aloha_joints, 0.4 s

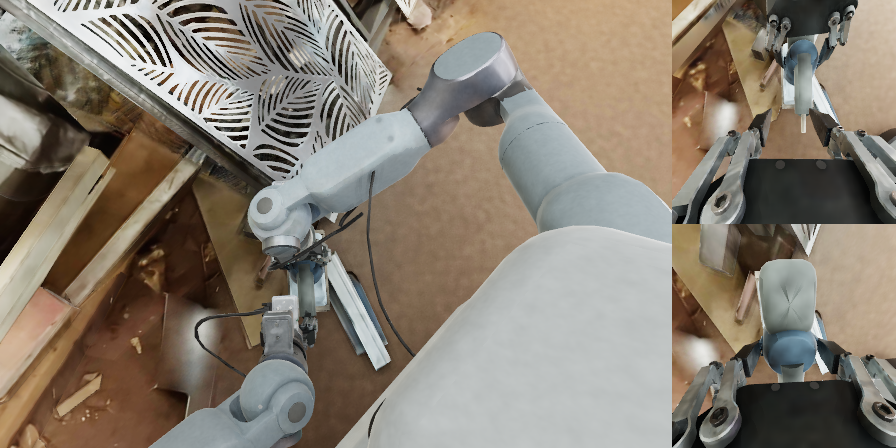R joints -3 58 -67 96 160 21 73, 346 -85 161, -8 -3 -100, -67 -74 8, 73. L joints 2 -46 84 -128 -91 20 -54, 284 10 230, 36 -34 -87, -68 -73 0, 53. Camera 127 53 1186, 22 -23 -95, -73 -69 0
[0.032, -0.796, 1.463, -2.229, -1.589, 0.353, -0.944, 0.52, -0.049, 1.016, -1.167, 1.676, 2.789, 0.372, 1.266, 0.72]

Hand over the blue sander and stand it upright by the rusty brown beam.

[0.032, -0.796, 1.463, -2.229, -1.589, 0.353, -0.944, 0.51, -0.094, 1.059, -1.089, 1.641, 2.738, 0.367, 1.322, 0.32]
